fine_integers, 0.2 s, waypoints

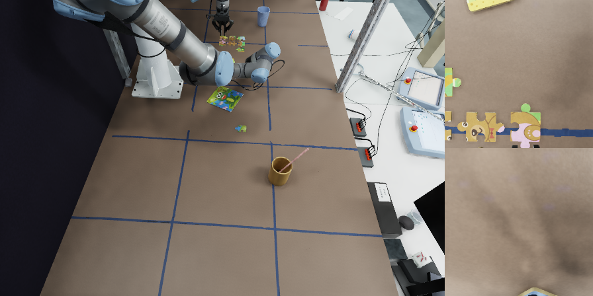R 432 93 19, -52 40 -75, -60 -80 0, 0. L 323 398 62, 0 0 -100, -100 1 0, 19. Camera 408 -1134 1004, -3 57 -82, 100 5 0
43190,9279,1931,-26012,8704,9795,15,32255,39790,6220,22135,-22262,-18,1866

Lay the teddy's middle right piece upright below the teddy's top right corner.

43206,8913,1487,-26039,8842,9692,40,32329,39376,6709,22130,-22288,-24,1876
